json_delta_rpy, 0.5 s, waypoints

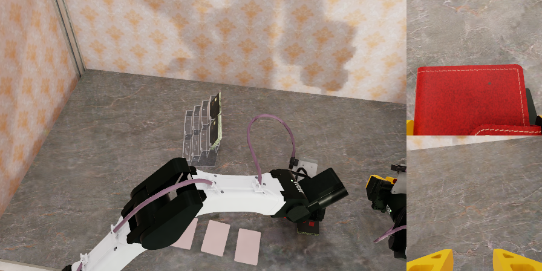R 391 -342 98, 92 13 -36, 9 -99 -13, 27. L 330 -140 70, 65 -12 -75, -14 -99 4, 81. Camera -193 -1 868, 64 11 -76, 17 -99 0

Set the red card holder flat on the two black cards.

{"right": {"rotation": {"roll": 0.2, "pitch": 0.1, "yaw": 0.2}, "grip": 0.30}, "left": {"position": {"x": -4.9, "y": -43.4, "z": -26.0}, "rotation": {"roll": 2.4, "pitch": 0.5, "yaw": 3.1}, "grip": 0.84}}
